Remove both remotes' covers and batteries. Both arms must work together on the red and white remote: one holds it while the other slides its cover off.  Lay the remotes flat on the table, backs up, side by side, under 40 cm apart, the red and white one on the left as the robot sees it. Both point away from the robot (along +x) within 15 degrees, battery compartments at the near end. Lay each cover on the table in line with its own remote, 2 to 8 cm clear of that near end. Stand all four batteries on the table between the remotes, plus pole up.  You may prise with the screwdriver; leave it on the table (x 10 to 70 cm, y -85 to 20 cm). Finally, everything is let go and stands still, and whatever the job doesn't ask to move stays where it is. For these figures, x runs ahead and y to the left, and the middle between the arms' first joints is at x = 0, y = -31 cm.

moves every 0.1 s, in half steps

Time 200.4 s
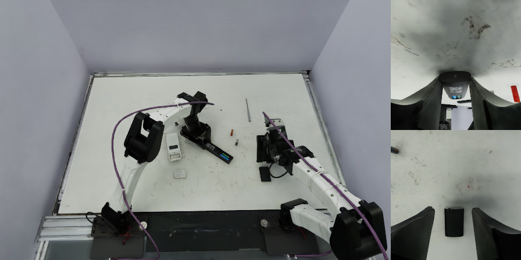C558 R565716359501580560600499500052 L504733379520597487561498579040

R478450635544496504500 L495504497500494509490
R478446619541496505500 L495504497500494509490
R476438627545498505500 L495504497500494509490
R476432636547498506500 L495504497502494508490
R475434649550498505500 L495504497502494508490
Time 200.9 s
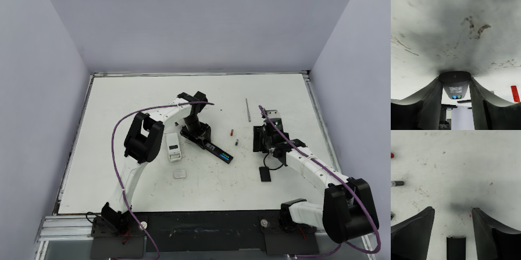C558 R563718373500574567600499501052 L504733379520597487561498579040

R479438626544498504500 L495504497500494509490
R481434627545498505500 L493504496500494509490
R479428633548498504500 L495504497500494509490
R479428649553498505500 L495504497500494509490
R480432624545498505500 L495504497500494509490
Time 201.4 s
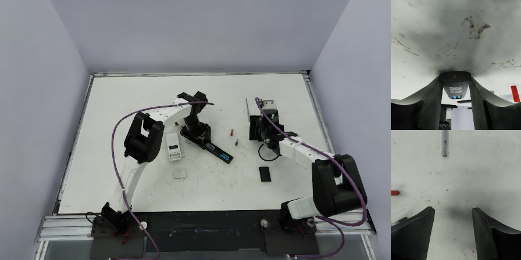C558 R561718388500566575600499501052 L504733379520597487561498579040

R480432624546498503500 L495504497502494508490
R481426630548498504500 L495504497502494508490
R479426647551498504500 L495504497500494509490
R484430622545498505500 L493504496500494509490
R483436619545498505500 L495504497500494509490
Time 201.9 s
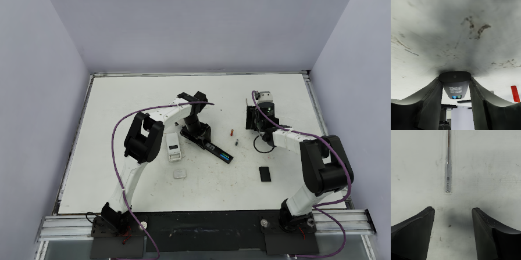C558 R560719403500558582600499501052 L504733379520597487561498579040

R481440623548498504500 L495504497500494509490
R479446633548498504500 L495504497500494509490
R480446615544498504500 L495504497502494508490
R483442603544498504495 L495504497502494508490
R484434597544498504495 L495504497500494509490
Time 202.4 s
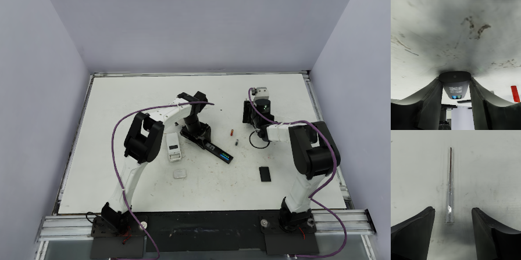C558 R559722416499549587600499501049 L504733379520597487561498579040

R485434595542498503490 L493504496500494509490
R486442586537498503492 L493504496500494509490
R489442576535500504494 L495504497500494509490
R488440569535500504500 L495504497500494509490
R488440565533500503500 L495504497500494509490
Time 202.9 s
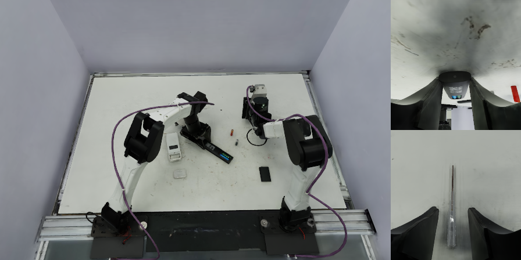C558 R558724423499543590600499501040 L504733379520597487561498579040

R489440563532498504500 L495504497502494508490
R489440563530498503500 L495504497502494508490
R489442563530498503500 L495504497500494509490
R489442556530498503500 L493504496500494509490
R488442549528498504500 L495504497500494509490
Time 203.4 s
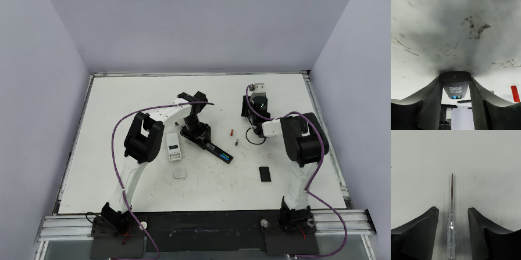C558 R558724427499540592600499501040 L504733379520597487561498579040

R489440544526498503500 L495504497500494509490
R488438541526498503500 L495504497500494509490
R488440541526498503500 L495504497502494508490
R488440541526498503500 L495504497502494508490
R490444538523498504500 L495504497500494509490
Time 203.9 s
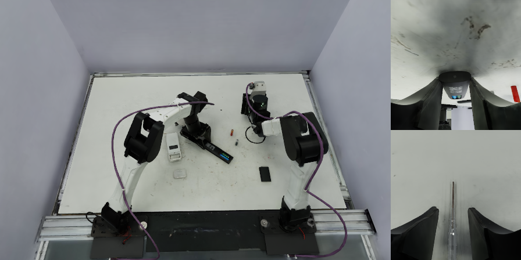C558 R557721430499535594600500501040 L504733379520597487561498579040

R492460526517498503500 L493504496500494509490
R495478513509498500500 L495504497500494509490
R496494502 L495504497500494509490
L495504497500494509490
L495504497502494508490
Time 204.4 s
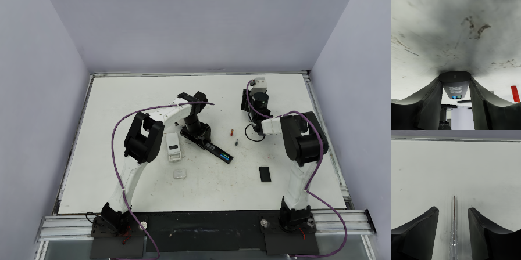C558 R557716432499529596600500502040 L504733379520597487561498579040

R498504499 L495504497502494508490
R499504497 L495504497500494509490
R501504498 L493504496500494509490
L495504497500494509490
L495504497500494509490
L495504497500494509490
L495504497502494508490
L495504497502496508490
R499520513500500500495 L492512498500498509490
R500534528500500500495 L488520498498500508490
R499534527 L488520498498500508490
R501532526500500500494 L488520498498500508490
R501518526503500502495 L488520498498496508490
